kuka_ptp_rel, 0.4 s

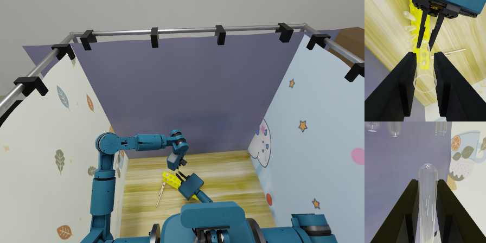R joints 105 -97 27 79 -76 -22 85, 437 84 215, 75 66 0, -66 75 -1, 15. L joints -37 95 32 -87 -135 65 52, 437 86 323, 0 0 -100, -85 53 0, 16. Camera -77 71 1258, 68 -3 -73, -5 -100 -2

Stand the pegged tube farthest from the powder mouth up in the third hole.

R: PTP_REL {A1 0.05, A2 -0.27, A3 -0.26, A4 0.02, A5 0.58, A6 -0.32, A7 -1.08}
R: GRIP(40.0)
L: GRIP(9.3)
